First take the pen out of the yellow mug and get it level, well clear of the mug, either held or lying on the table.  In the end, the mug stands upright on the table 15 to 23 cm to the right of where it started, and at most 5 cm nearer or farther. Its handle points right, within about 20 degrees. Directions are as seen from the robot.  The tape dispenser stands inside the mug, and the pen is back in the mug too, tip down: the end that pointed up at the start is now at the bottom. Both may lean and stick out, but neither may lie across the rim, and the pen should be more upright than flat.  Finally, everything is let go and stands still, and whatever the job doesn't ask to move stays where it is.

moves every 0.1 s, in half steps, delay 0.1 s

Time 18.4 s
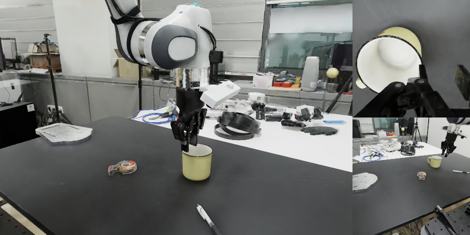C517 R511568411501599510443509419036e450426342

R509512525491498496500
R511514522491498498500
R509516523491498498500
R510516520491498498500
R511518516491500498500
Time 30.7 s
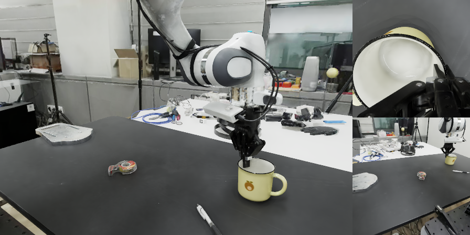C517 R551583410503600493461508592004e460454366

R503502518
R502502512
R501504506
hold
R501500496
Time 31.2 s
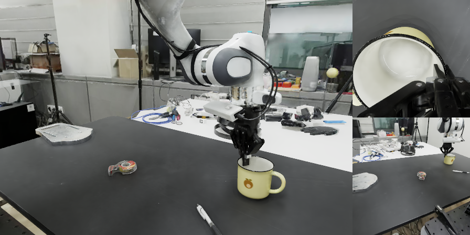C517 R551583413503600493462508592004e460456368

R501500496
R499500496
hold
hold
R497500496500498502529
R497498496500498502529
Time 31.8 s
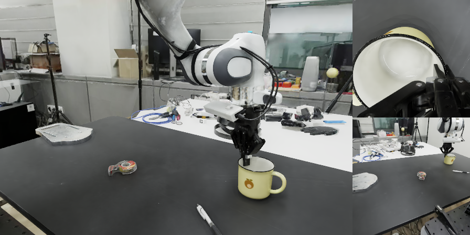C517 R552583413503600493462508592005e460456368

R498498498500498502527
R496500499502500502518
R496466499502500502509
R496432499
R474410503504502497500
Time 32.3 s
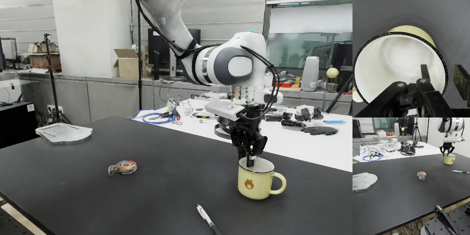C517 R552581413503600493461508592032e459454367

R454402503505502493500
R421434501504504489534
R396470500505506485534
R385500498504508481531
R409510492503508483523
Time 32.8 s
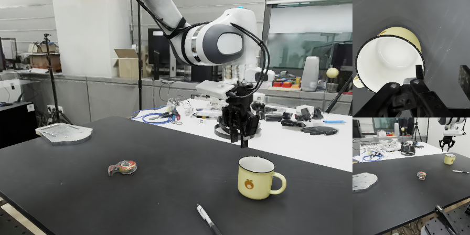C517 R543570417508600498462505592052e452443365

R412512489503508483514
R415506490504508481505
R407504494506508478500
R425500494505506483500
R418500498507506482500
